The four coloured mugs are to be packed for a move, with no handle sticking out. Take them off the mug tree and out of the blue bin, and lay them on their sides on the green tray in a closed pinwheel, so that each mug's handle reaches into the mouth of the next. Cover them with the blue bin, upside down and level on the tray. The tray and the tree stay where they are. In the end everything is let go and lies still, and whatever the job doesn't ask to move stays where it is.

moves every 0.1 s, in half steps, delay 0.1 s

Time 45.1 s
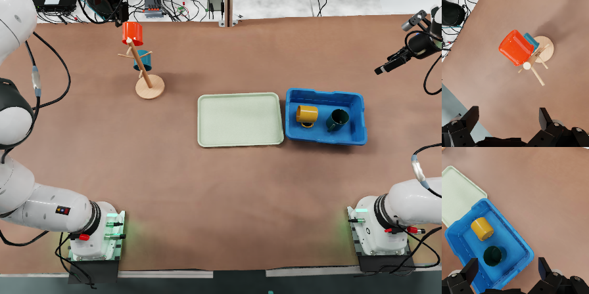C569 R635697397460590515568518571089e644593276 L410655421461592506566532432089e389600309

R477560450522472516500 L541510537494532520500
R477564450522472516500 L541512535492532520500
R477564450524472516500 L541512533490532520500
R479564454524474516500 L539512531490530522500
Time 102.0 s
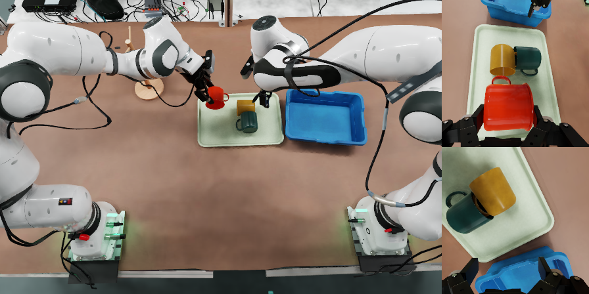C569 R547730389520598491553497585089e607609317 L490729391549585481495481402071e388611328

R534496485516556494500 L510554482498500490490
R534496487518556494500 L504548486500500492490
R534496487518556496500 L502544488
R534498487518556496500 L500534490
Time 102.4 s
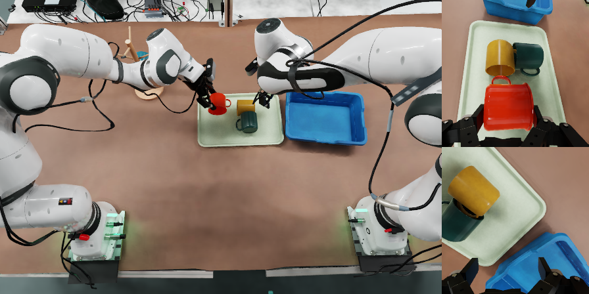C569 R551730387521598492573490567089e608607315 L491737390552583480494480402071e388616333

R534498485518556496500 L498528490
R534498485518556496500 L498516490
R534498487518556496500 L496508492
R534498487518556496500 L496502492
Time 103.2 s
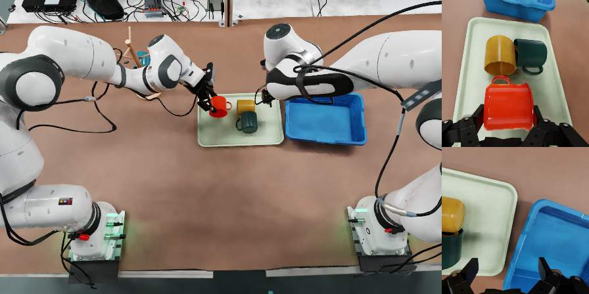C569 R557731385521598494596480518089e611604311 L492741390553582480494480402071e388618335

R526496490514540496500 L494498494
R526496492516540496500 L494496496
R524496492514532496500 L494494498
R522496494512524496500 L494492498
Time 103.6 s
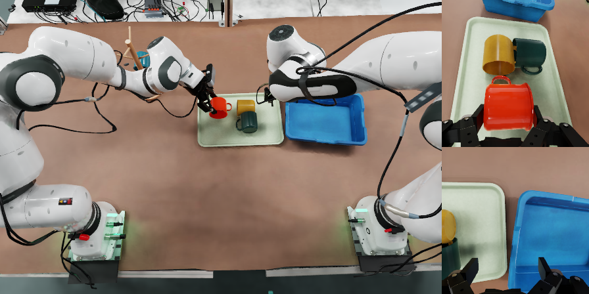C569 R559731384521598495598478499089e612603310 L492742389554582480494480402071e388618335

R520494496510518496500 L494494500
R518494498510512498500 L496496500
R516494500508508498500
R516494500508506498500
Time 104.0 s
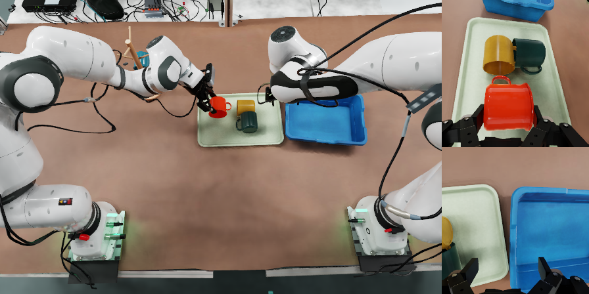C569 R560732383522598495597478492089e612603309 L491741389553582481494481402071e388617334

R514494500506504498500
R514494500506504498500
R512494500506502498500
R510494500506500498500
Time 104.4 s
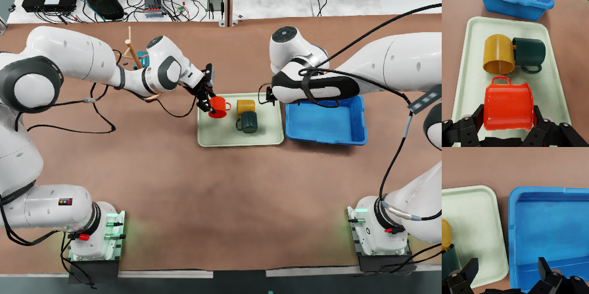C569 R561731383521598496597478490089e613602308 L491741389553583481494481402071e389617334

R506496500
hold
hold
R500502504
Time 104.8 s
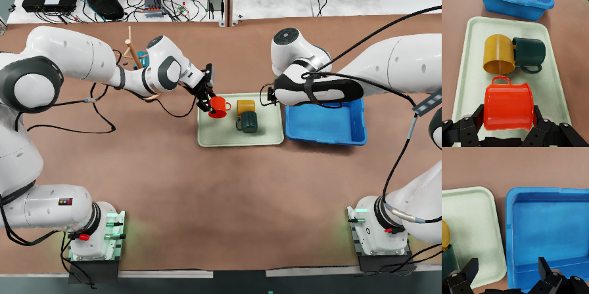C569 R562730383522598498597478489089e613601307 L491741389553583481494481402071e389617334

R500502504
R500504504
R498504502
R498504502
R498504502
R498504502
R498504502
R498504502
R498504502
R498504502
R498504502
R498504502
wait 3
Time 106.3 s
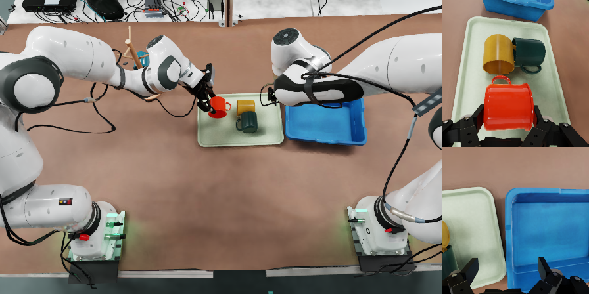C569 R562731383522598498597478489089e613601307 L491741389553583481494481402071e389617334

hold
R498498502
R498498502
hold
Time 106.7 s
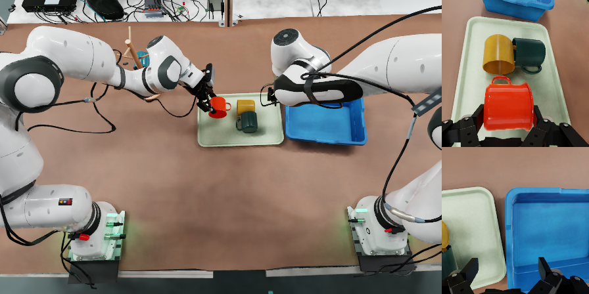C569 R562731383522598498597478489089e613602307 L491741389553582480494480402071e389617334

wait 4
L506510502496500502490
L514520504494498502490
L522530506490496502490
L526538510490496502490
L526538510492498502490
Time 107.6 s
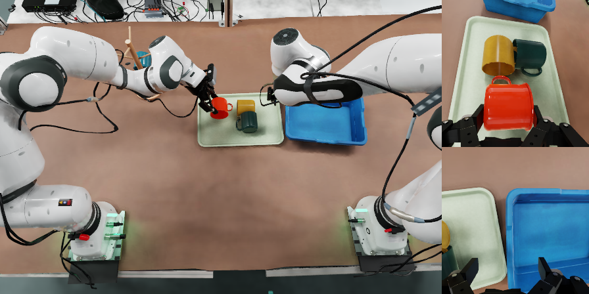C569 R562731383522598498597478489089e613602307 L493742389553582478496477403071e390619336

L526532510494500502490
L524524510
L522516508
L520512508
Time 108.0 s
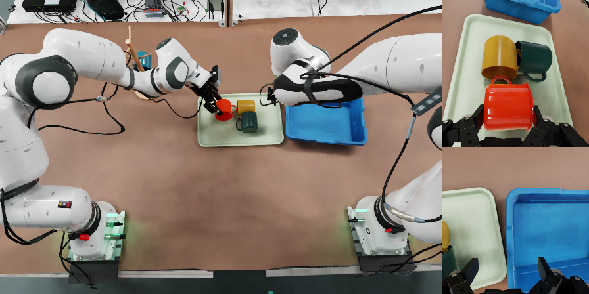C569 R562731383522598498597478489089e613602307 L498747390554580476496473404071e392624340

L516510506
L510508506
L508510506
L508510506
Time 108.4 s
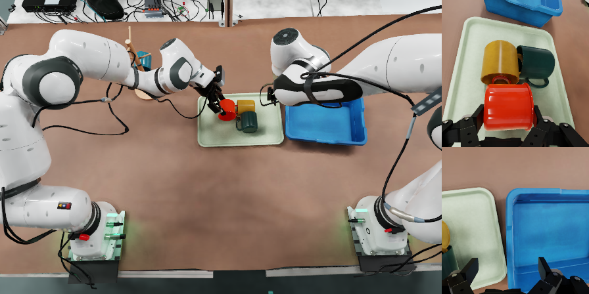C569 R562731383522598498597478489089e613602307 L501747390554580476496473404071e394626341

L506510504
L506512504
L506514504
L502512506
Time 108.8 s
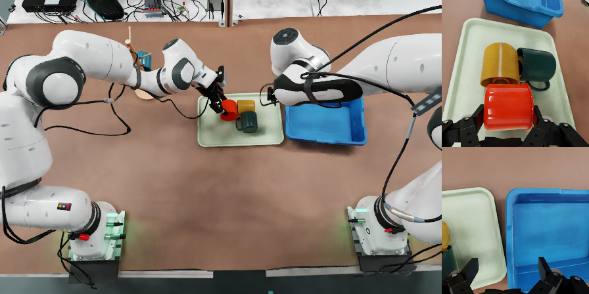C569 R562731383522597498597478489089e613602307 L503748390554580475496473404071e395627341

L498510506
L496508506
L494506506
L494506506
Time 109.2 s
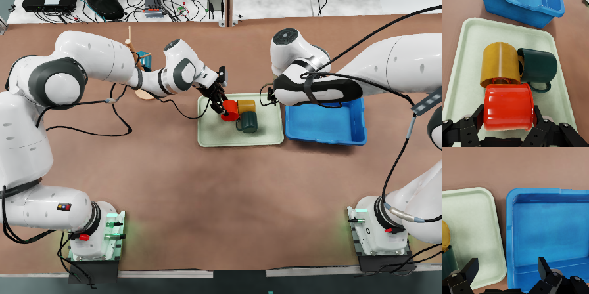C569 R562731383522597498597478489089e613602307 L504748390554580475496473404071e396627341

L494506506
L496504504
L496504502
L496504500
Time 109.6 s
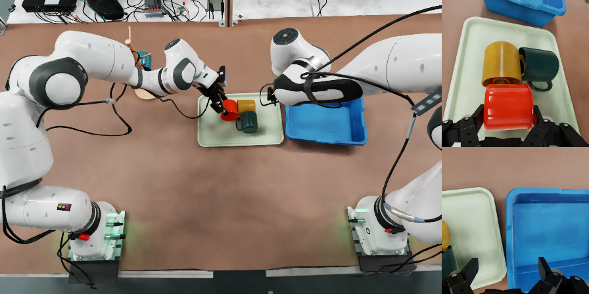C569 R562731383522597498597478489089e613602307 L503749391553581476496474404071e396627341

L496504500
L496504500
L496504500
L496504500
L496504500500500502518
L496504500500500502518
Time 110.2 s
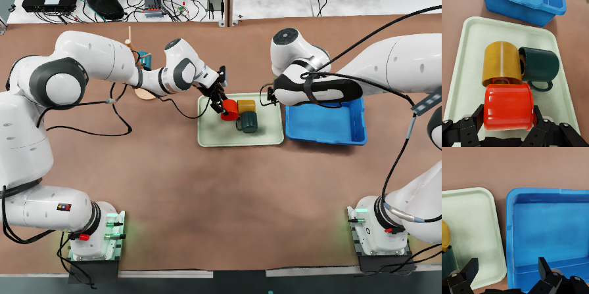C569 R562731383522597498597478489089e613602307 L503749391553581476496474404071e396627341

L496504500500500500518
L498502498500500500515
L504498496
L506494494
